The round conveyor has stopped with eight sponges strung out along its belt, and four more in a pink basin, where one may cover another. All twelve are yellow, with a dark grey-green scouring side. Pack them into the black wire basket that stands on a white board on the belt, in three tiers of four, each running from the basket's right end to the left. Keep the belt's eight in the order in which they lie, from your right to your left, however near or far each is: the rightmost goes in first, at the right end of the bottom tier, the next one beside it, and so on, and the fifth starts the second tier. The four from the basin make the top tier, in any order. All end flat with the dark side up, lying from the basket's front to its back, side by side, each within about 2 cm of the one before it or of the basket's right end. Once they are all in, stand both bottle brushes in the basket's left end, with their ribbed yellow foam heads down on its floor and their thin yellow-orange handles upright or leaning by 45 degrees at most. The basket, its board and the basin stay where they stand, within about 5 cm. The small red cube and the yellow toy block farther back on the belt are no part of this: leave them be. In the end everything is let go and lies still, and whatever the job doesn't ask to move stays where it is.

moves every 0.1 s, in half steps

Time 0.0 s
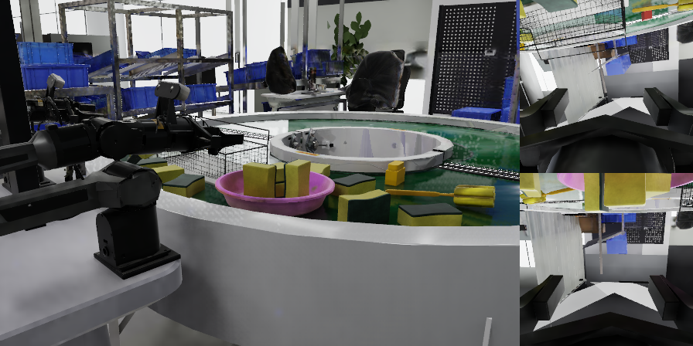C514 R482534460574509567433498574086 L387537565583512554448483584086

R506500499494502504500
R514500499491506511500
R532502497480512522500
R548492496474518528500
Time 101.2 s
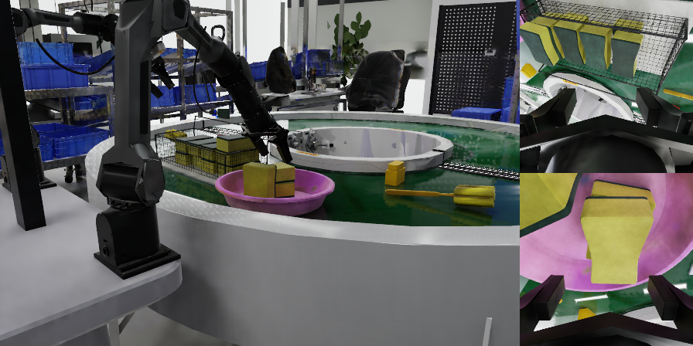C514 R509556511543587522449504586085 L431525585559580508442536573068

R500500504
hold
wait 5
R505510510504500500500
R512520521508498499500
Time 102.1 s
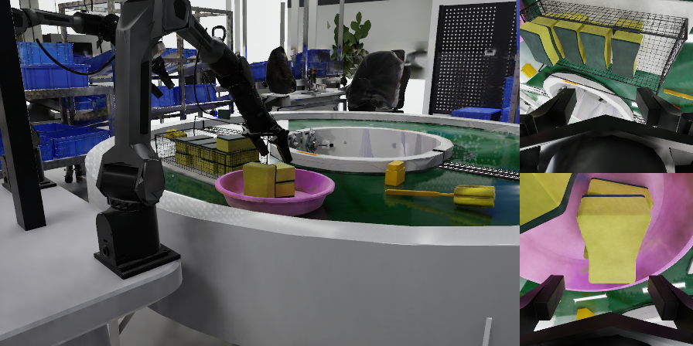C514 R510557512543587523448503585085 L431525585559580508442536573068

R516542521506498499500
R517558517
R513554507
R508544501
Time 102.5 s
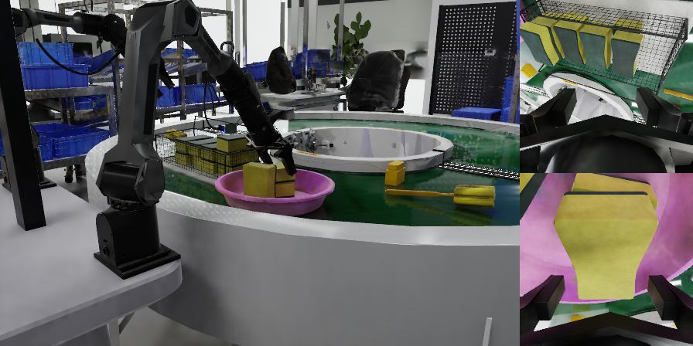C514 R513565515543587526447501585085 L431525585559580508442536573068

R504522498
R500510496
R499504494
R498502494
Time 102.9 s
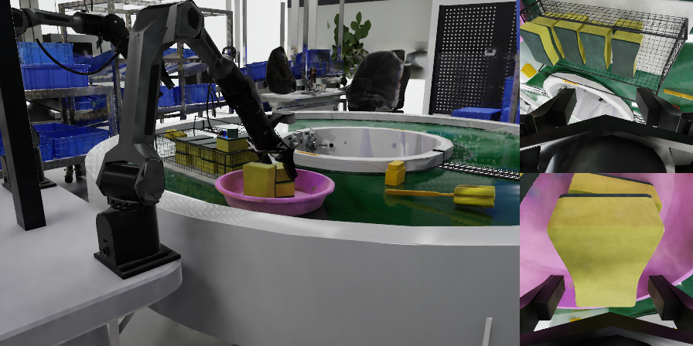C514 R513567515543586526447501585085 L431525585559580508442536573068

R497502492
R497502492
R498500494500502500460
R500498498500502500460
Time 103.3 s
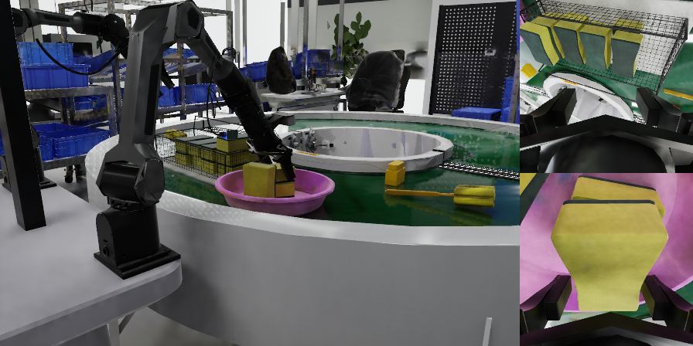C514 R513567515543587525448501585062 L431525585559580508442536573068

R500496500502500500466
R500496500502500500485
R500496500500500500487
R500496500500500500487
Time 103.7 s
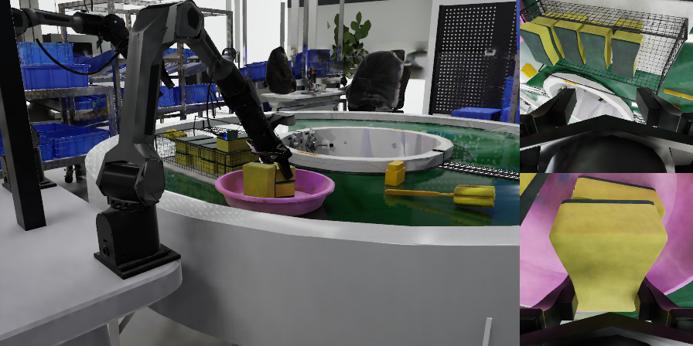C514 R513567514543587525448501585050 L431525585559580508442536573068

R500496500500500500487
R500488500 L505494488488496497516
R498480500 L512490475477490494516
R487456511509506507490 L527478441449482488509
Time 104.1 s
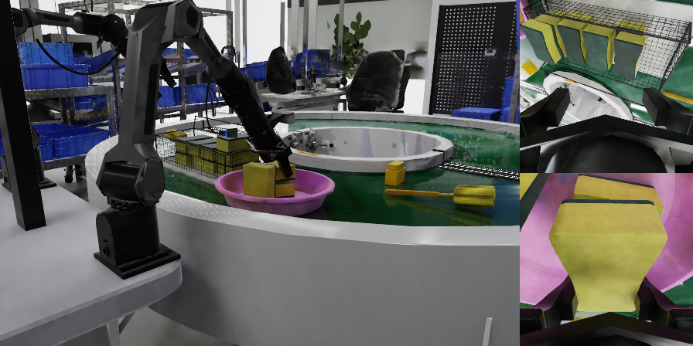C514 R513565514543586526448500586050 L432524583560580505440541568084

R474436526517514515490 L539464414426476484500
R444418551533526537490 L545452394408474484500
R416412569545536558490 L545444386402474484500
R390410574551538578490 L542442382399474489500
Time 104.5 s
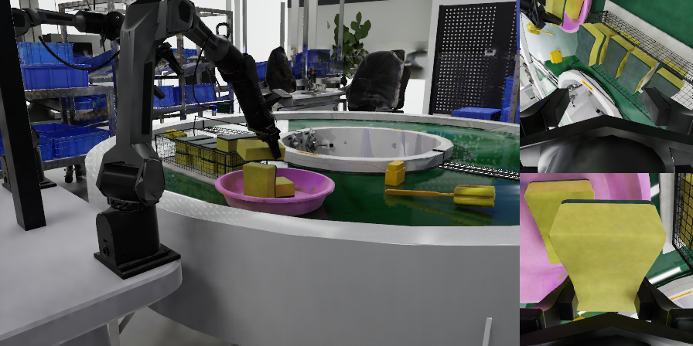C514 R505553522530588536466475591050 L439519569568571482435570531084

R376406571554536588490 L542438382397474491500
R371400561552532594490 L542436382397474493500
R372394555551528600490 L542436384395474495500
R374386553551526602490 L537442392401478496500
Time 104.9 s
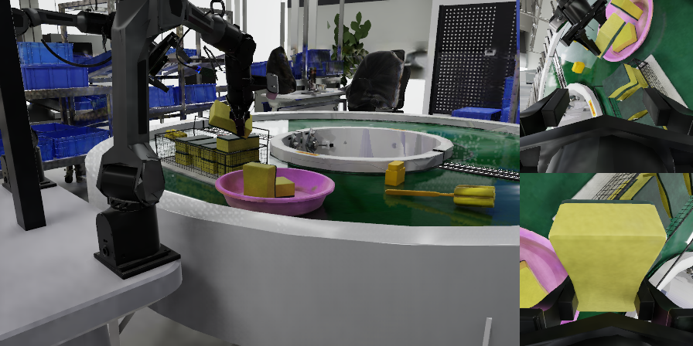C514 R488540529501585553498447585050 L445511554575556465436576487084

R374378553553524604490 L534444403407478498500
R380380554551524600490 L522450424428486498500
R388388552546522596490 L513456441446490499500
R413416543533516578490 L503466460466498499500
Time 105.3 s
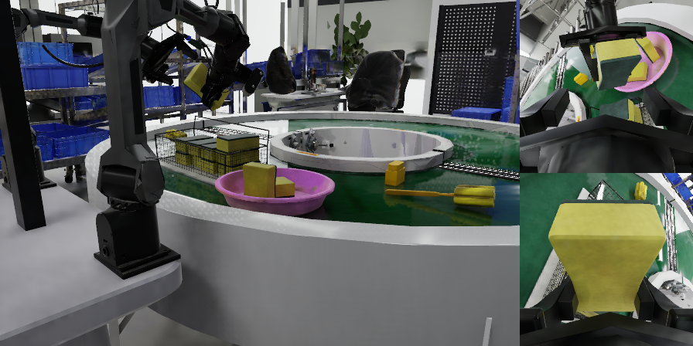C514 R472522536474562574538436566050 L451507544580542457440563451084

R433436536525512560490 L495474470480502498500
R460460523515508539490 L492478477486506497500
R473474516510504525490 L492478477490506497500
R481482512508500519490 L492478477490506497500
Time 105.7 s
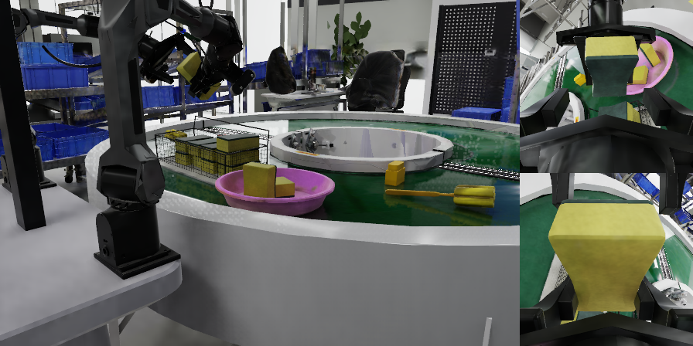C514 R466516539469550581554439558050 L452506543581540456441561447084

R481484510506498518490 L492478477490506495500
R481486510505498516490 L492482479492506497500
R481486510505498516490 L494488482494506499500
R483488507505498514490 L495496488
